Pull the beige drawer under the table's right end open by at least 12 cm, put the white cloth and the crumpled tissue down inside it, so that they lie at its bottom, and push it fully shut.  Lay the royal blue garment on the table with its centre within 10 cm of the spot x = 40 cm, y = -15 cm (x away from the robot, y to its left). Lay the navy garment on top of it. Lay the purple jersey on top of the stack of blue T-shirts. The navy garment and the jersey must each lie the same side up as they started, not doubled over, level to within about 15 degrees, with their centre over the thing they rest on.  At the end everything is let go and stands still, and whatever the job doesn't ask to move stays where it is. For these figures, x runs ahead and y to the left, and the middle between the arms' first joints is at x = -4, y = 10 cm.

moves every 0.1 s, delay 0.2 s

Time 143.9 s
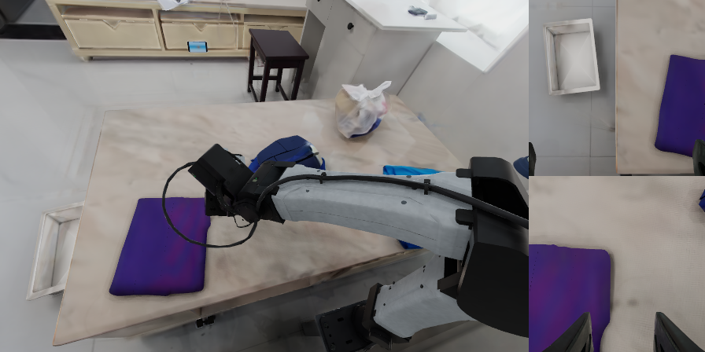C554 R489619318470584546595524519039 L406565286489588546597499526098

R483491478492504518500
R488496482493503511500
R490497486495502507500
R489499487496501505500
R492503489496500503500
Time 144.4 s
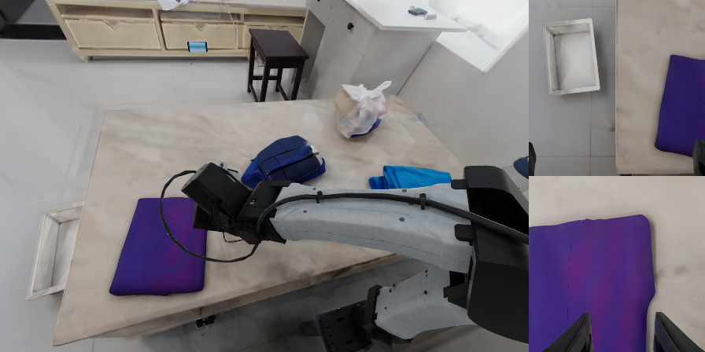C554 R482621310457581540590542511039 L406565286489588546597499526098

R494506491496500501500
R495507492497500500500
R494506492
R494504493498499501500
R495504495
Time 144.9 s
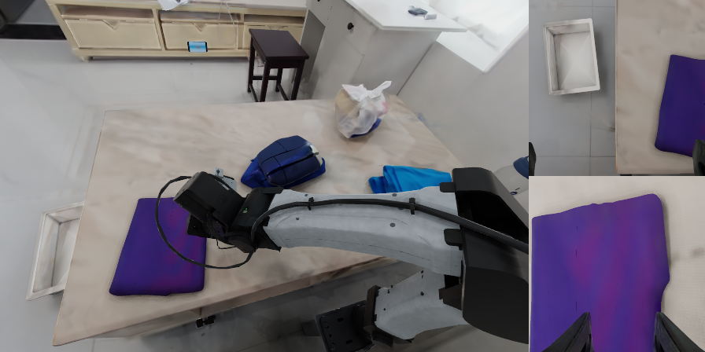C554 R480623307456581538589544508039 L406565286489588546597499526098

R496503496498500500500
R498502496
R498500497
R498497498
R498497499
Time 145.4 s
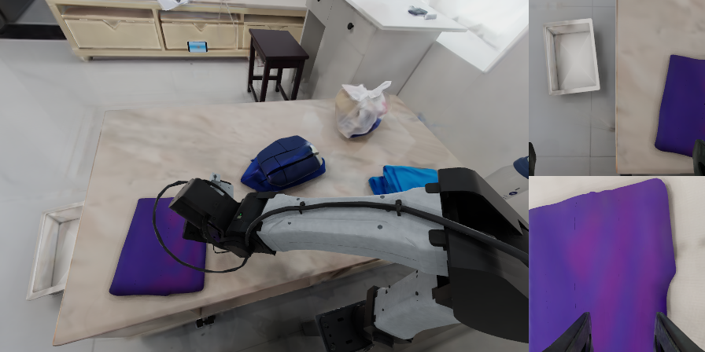C554 R478625305456582537589545506039 L406565286489588546597499526098

R498497499
R499497499
R498497499
R498497499
R497496500
R497496500
